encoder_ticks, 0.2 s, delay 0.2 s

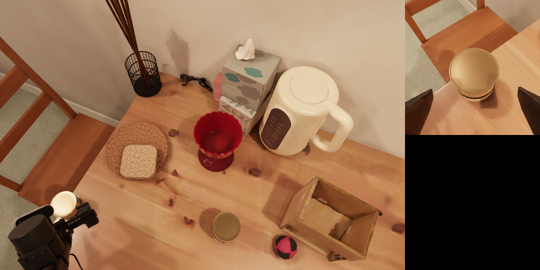R joints 50 103 62 -4 -1 -1, 297 360 103, 43 56 -71, 79 -62 -1, 85. Camera 313 -6 784, 42 17 -89, 37 -93 -1
2615,3218,2752,1999,2031,2036,85

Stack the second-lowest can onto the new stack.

2623,3227,2760,1999,2046,2051,87
